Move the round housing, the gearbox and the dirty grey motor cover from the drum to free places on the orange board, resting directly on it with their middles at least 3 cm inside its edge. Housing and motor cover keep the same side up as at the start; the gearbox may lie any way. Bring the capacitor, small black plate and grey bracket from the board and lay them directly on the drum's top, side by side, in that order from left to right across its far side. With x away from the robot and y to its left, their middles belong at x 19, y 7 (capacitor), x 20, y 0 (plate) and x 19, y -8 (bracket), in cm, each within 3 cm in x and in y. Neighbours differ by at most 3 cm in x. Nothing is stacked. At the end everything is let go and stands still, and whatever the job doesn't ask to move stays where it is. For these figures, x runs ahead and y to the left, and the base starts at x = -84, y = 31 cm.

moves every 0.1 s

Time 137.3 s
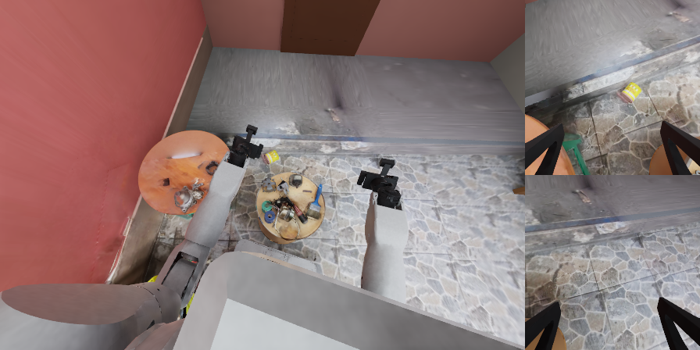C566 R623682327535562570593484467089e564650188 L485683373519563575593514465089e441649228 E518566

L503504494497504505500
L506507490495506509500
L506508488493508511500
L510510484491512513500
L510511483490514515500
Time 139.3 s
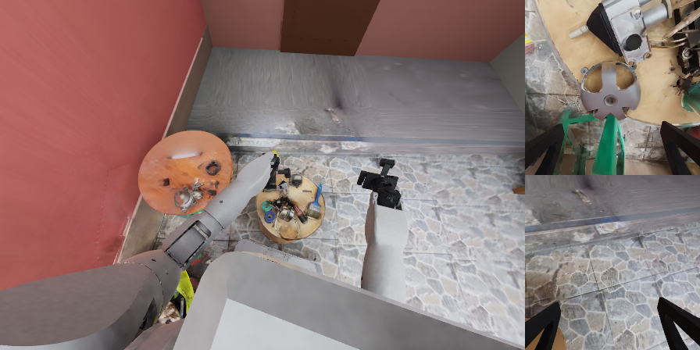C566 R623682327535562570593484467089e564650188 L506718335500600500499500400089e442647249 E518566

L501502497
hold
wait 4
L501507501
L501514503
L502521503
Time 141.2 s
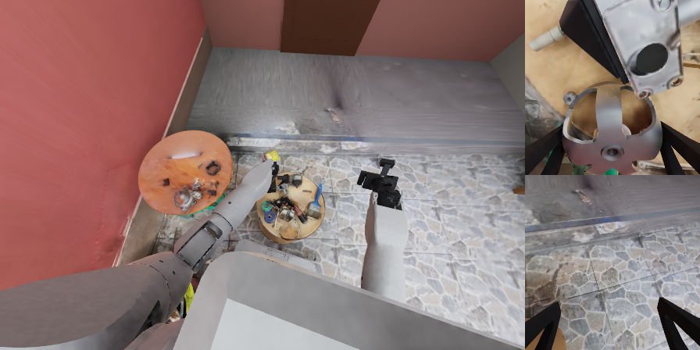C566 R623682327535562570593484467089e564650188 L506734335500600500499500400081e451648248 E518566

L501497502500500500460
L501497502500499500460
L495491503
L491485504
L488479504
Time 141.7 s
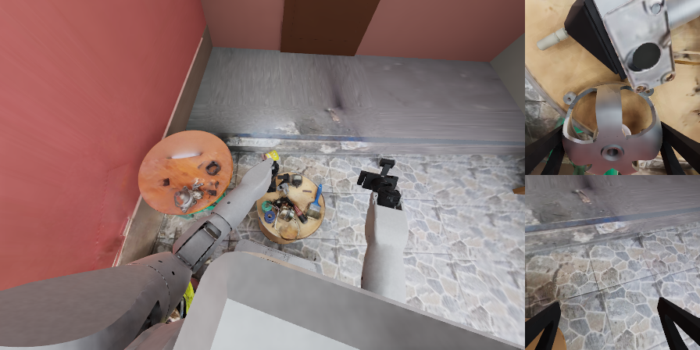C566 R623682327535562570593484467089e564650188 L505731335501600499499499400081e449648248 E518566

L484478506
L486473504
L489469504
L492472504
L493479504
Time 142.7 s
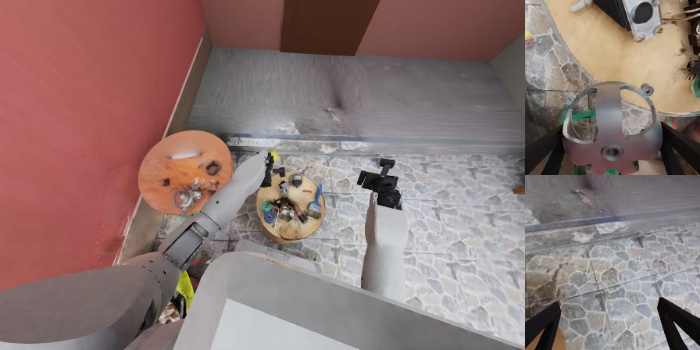C566 R623682327535562570593484467089e564650188 L499718337499600500499500400081e441647248 E518566

L500497500
L502497499
L502497500
L501497500
L500498500
L500498501
L500498501
L500498500
hold
L495494504
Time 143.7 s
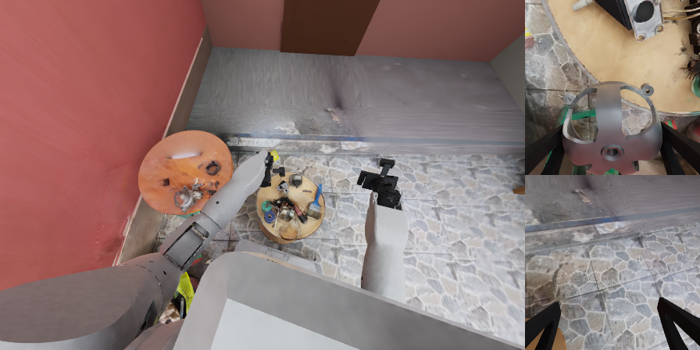C566 R623682327535562570593484467089e564650188 L499718337500600500500500400081e441647248 E518566

L490490507
L481483512500501500490
L471479518
L461475525
L458472529
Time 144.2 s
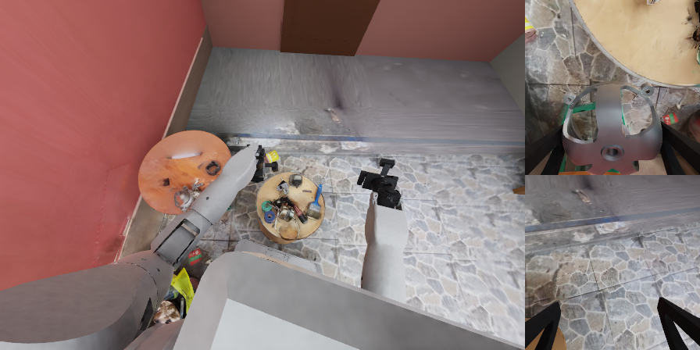C566 R623682327535562570593484467089e564650188 L488711343500600498498498400081e433645251 E518566

L452471533502501500490
L447470536e461481525
L443474536501501501490e460478527
L438476539
L437480541
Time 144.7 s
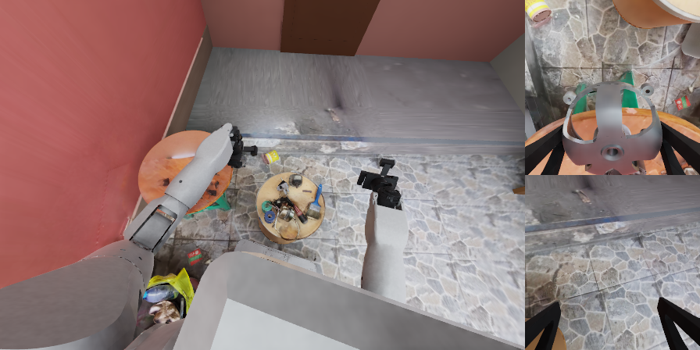C566 R623682327535562570593484467089e564650188 L463699359501600500496500400081e418638261 E518566

L440484538501501501490
L445490534e474477524
L448493533e477476525
L451499531
L458504528501500502490
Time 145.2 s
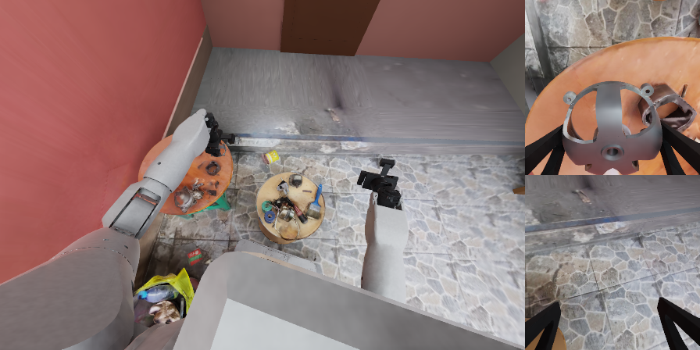C566 R623682327535562570593484467089e564650188 L438698374500600500494500400081e410630270 E518566

L474517519
L485527512
L495529505
L500526501
L502518502
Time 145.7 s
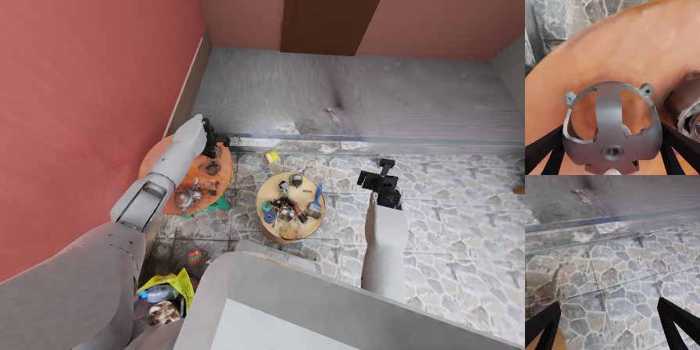C566 R623682327535562570593484467089e564650188 L431712377500600499494499400081e414630274 E518566

L501511504
L500507504
L500506504
L500502504
L499499503
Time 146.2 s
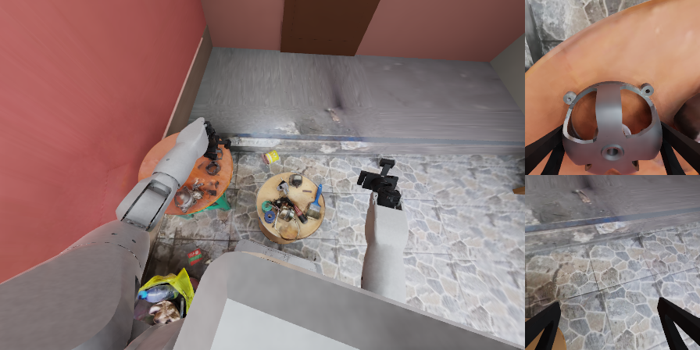C566 R623682327535562570593484467089e564650188 L431716377500600499494499400081e416630275 E518566

L500497503501500500514
L500497503501500500510
L500498502501500500509
L500498502
L500498501
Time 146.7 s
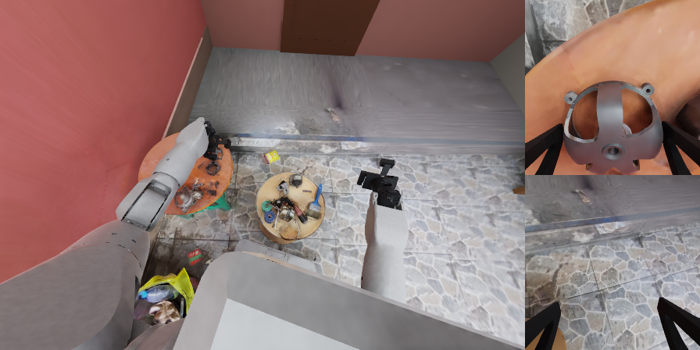C566 R623682327535562570593484467089e564650188 L432716378500600500494500400089e416630275 E518566

L500497502
L500497502
L499498502
L499498501
L499498501
L499498501
L499498502
L499498502
L500498501
L500498501
L499498501
L499498501
L500498501
L500498501
L499498501
L499490501
L500483501
L500472499
L496464499
L495462495499503500500
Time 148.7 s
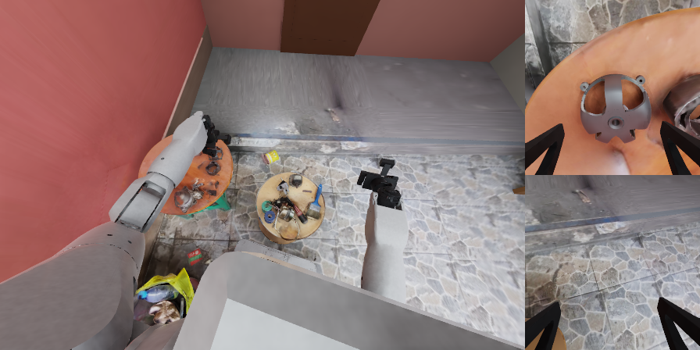C566 R623682327535562570593484467089e564650188 L433705378500600500493500400089e412629273 E518566

L496464491500507500500
L498475482500513500469
L497485474499518501469
L497494466499522501483e465487480
L497499462499525501500e462484479
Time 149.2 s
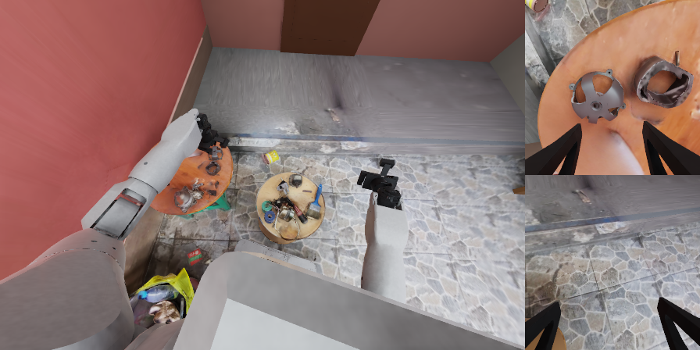C566 R623682327535562570593484467089e564650188 L434695369501600501464501407057e399625267 E518566

L495500460499528502500
L495499461499529502500
L497499461500529501500
L497500459499529501500
L496501457499529501500
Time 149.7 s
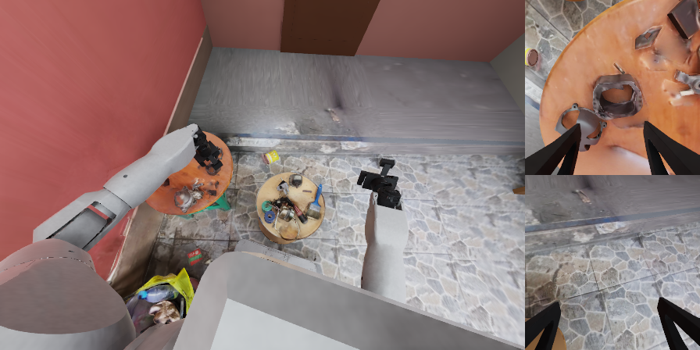C566 R623682327535562570593484467089e564650188 L434695351501600501422501437058e383617258 E518566

L496500459499529501500
L495499460499529502500
L496499460500529502500
L497499461500528501500
L496500462499527501500
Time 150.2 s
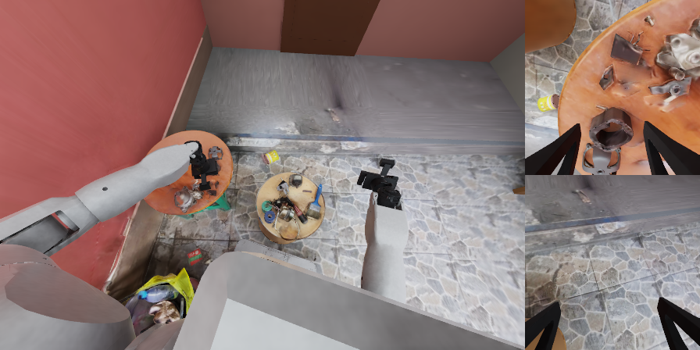C566 R623682327535562570593484467089e564650188 L435695332501600501401501484058e370605252 E518566

L496503466499523501500e480468502
L497506471499520501500e484471506
L495512482500515502500
L496516494501510502500
L501516498500504500500
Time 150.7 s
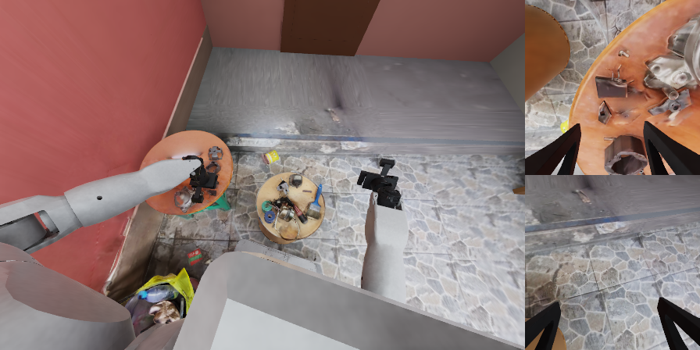C566 R623682327535562570593484467089e564650188 L434701322499600501401499513058e365597253 E518566

L502516496e503501506
L501508499e501496508
L499497506
L497493511
L498496505
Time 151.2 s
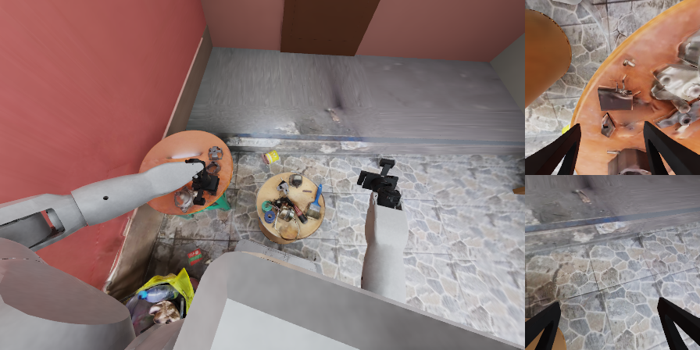C566 R623682327535562570593484467089e564650188 L435705321500600500401500513058e366598254 E518566

L499498501
L498498501
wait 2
L499505502500497500500
L498511503500495500500
L499518503500495500500
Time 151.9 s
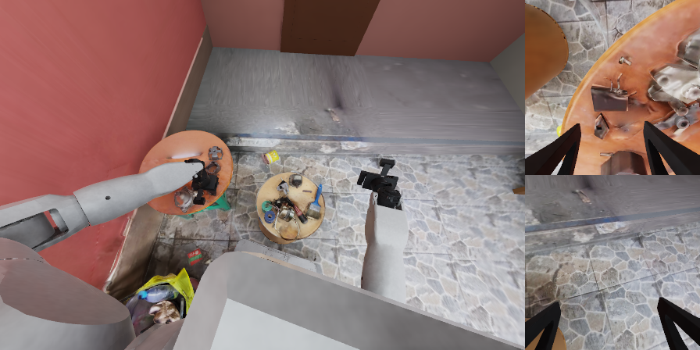C566 R623682327535562570593484467089e564650188 L433708322499600500400499509058e367600254 E518566

L502522501500496499500e509510503
L502521500e508507505
L502516503
L501509507
L503507504
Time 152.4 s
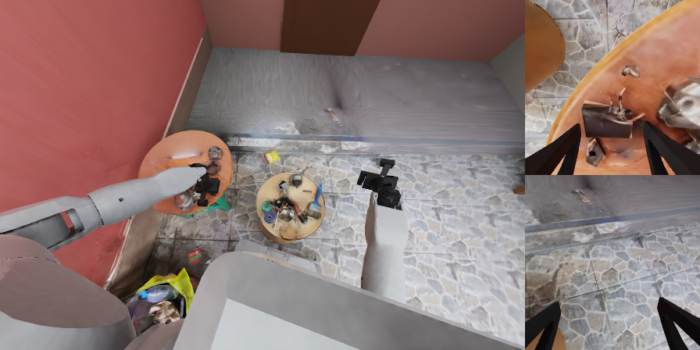C566 R623682327535562570593484467089e564650188 L433717322500600500400500506058e371604255 E518566

L502503500
Le500496505
L501499500500500500460e499495505
L501497502500500500460
L500498502500500500460
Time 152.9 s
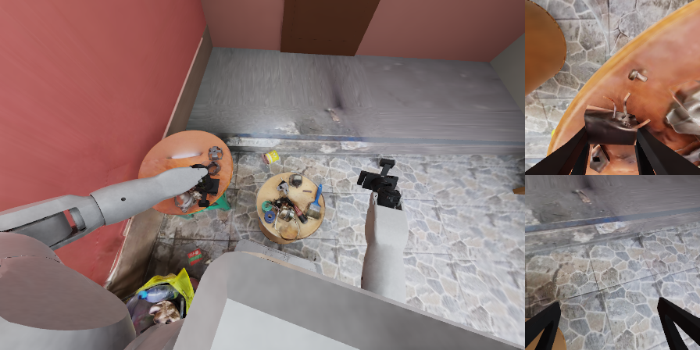C566 R623682327535562570593484467089e564650188 L434718322500600500400500506039e371604256 E518566

L500498501500500500462
L500498501500500500462
L500498500500500500462
L501492500
L501487500
L501481500
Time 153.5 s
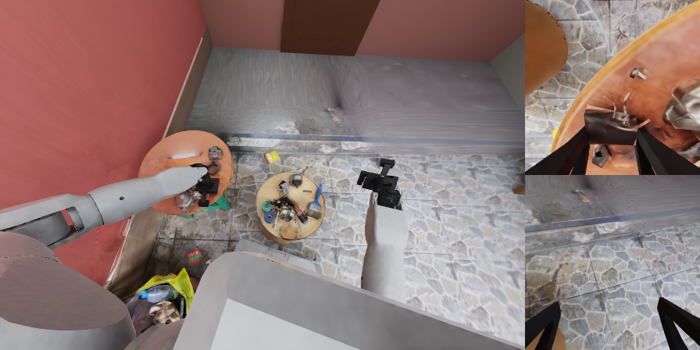C566 R623682327535562570593484467089e564650188 L434716322500600499400500506039e370603256 E518566

L502476502
L504475502
L505476501e492482508
L504481499e494483508
L502483503
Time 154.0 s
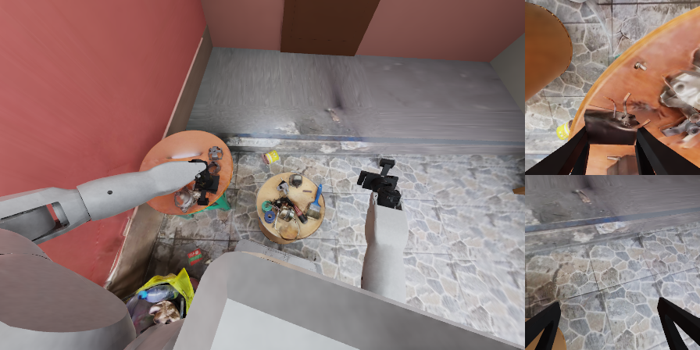C566 R623682327535562570593484467089e564650188 L436707321500600499400500506039e367597258 E518566

L501489505
L501494503
L500497501
L500498500
L501498500
L501498500
L500498500
L500498501
L500498500
L501497500
L501497500
L500498500
L500498500
L509498501500496500490
L517498502500493500490
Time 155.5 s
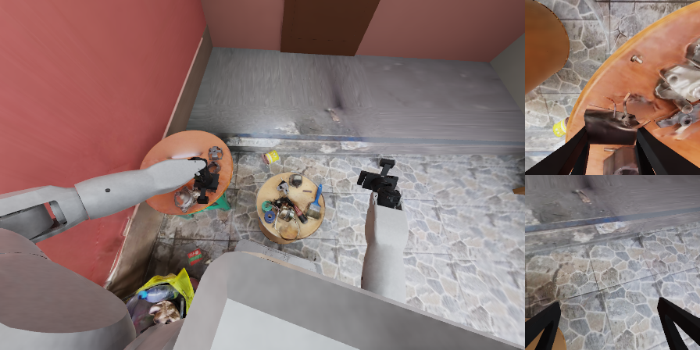C566 R623682327535562570593484467089e564650188 L437705322498600499400498503039e368598259 E518566

L532498504500489499490
L541498505501485498490
L551500507501481498490
L537500504500487499490
L543500505500486498490
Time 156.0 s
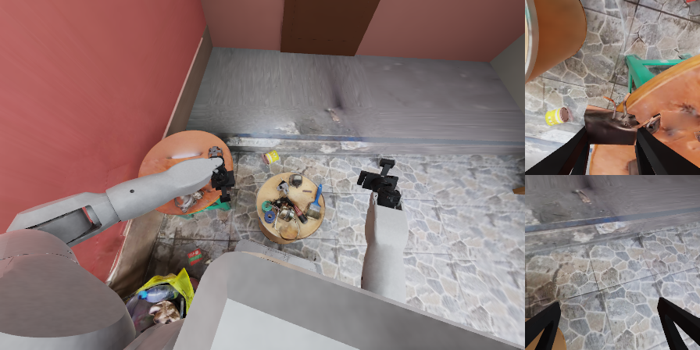C566 R623682327535562570593484467089e564650188 L455706324499600500403499477039e378611259 E518566

L527499505500489499490
L535501507501487499490
L533502503500488499490
L543503505500485499490
L536502504500487499490
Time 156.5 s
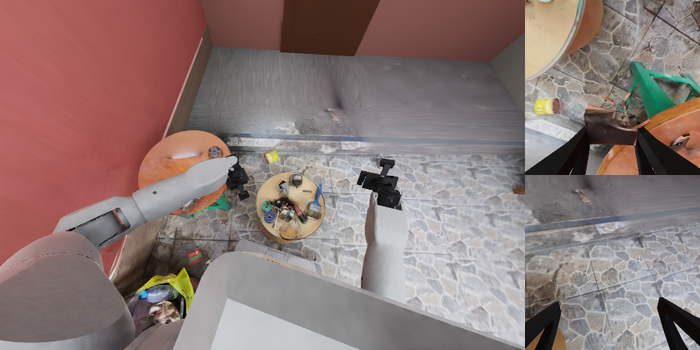C566 R623682327535562570593484467089e564650188 L470708326499600500411499455039e390623259 E518566

L542504506500485498490
L535504504500487499490
L539506507500485500490
L534504504500488499490
L541508505500485499490
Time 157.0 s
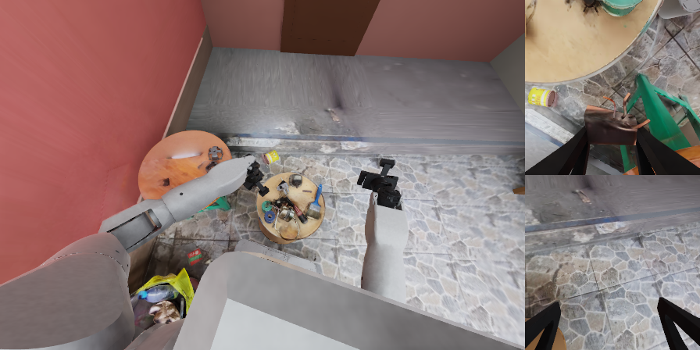C566 R623682327535562570593484467089e564650188 L486712328499600500425500434039e407633259 E518566

L547513505500481499490
L543524506500483500490
L541529502500488498490
L524533502500493499490
L510536500499497500490
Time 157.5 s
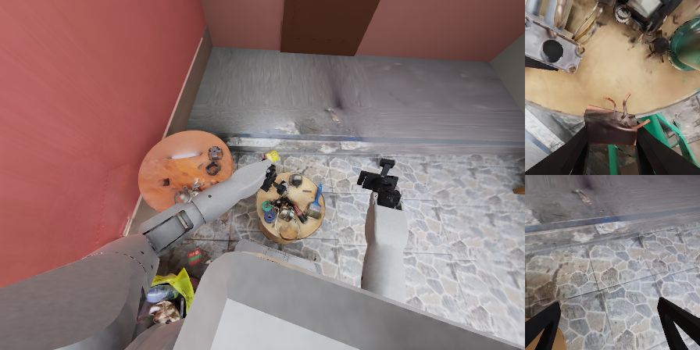C566 R623682327535562570593484467089e564650188 L502726330500600500442500419039e426641258 E518566

L502530500
L502522500
L503514501
L503510501
L503504501
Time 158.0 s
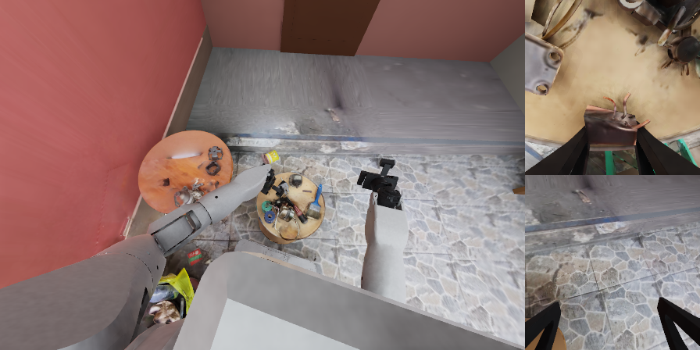C566 R623682327535562570593484467089e564650188 L501736330500600499442499418039e430642258 E518566

hold
L502498501500500500518
L501498501500500500518
L501498500500500500516
L501498500
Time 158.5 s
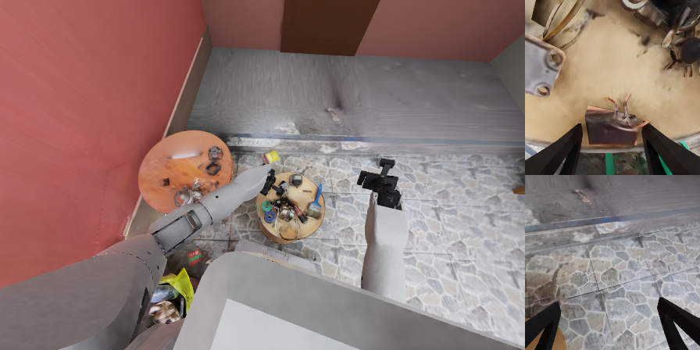C566 R623682327535562570593484467089e564650188 L502736330500600499442499418055e431643258 E518566

L501498500
L501498500
L501498500
L501498500
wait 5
L500491500
L500484500
L500473500
L497467500
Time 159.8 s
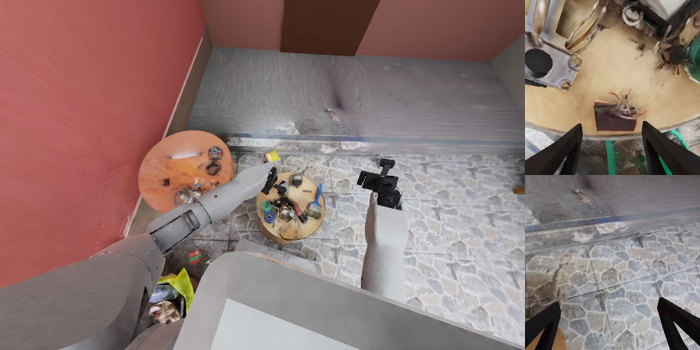C566 R623682327535562570593484467089e564650188 L503729330500600499442499419055e429642259 E518566

L497460500
L497456500500500500500
L504461502500505499527
L510468504501509499527
L518479507501514500515
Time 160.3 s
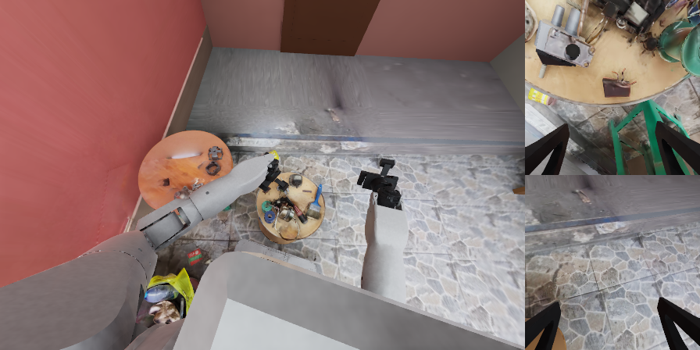C566 R623682327535562570593484467089e564650188 L505712331500600500435499424081e424639262 E518566

L525486509500518500500
L535490512500522499500
L539493515500524499500e524491531
L542494516501526499500e528489533
L542493519501527499500
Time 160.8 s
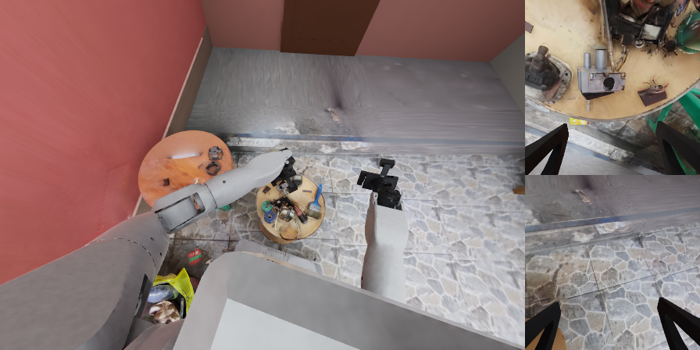C566 R623682327535562570593484467089e564650188 L522711334499600499409499459081e435636274 E518566

L542493519501527499500
L543493518501527499500
L540494515501524499500
L536495513501521500500
L529498511500517500500
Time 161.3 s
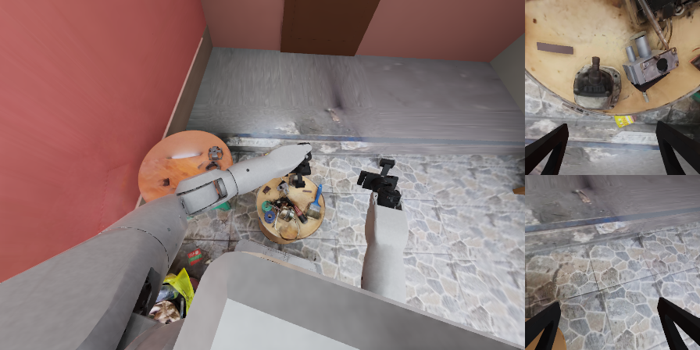C566 R623682327535562570593484467089e564650188 L541711341500600500400500501081e450632285 E518566

L524501509500514500500
L515505505500509499500
L508509503500505500500
L503506501
hold
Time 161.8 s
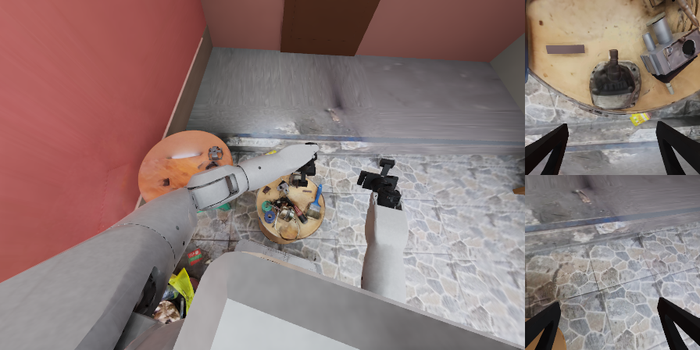C566 R623682327535562570593484467089e564650188 L546714343499600500401499513081e458630287 E518566

hold
L500498499
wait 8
L500498501
L501505499500501500500
L501512498500502500500
L500520498
L501523498500502500500
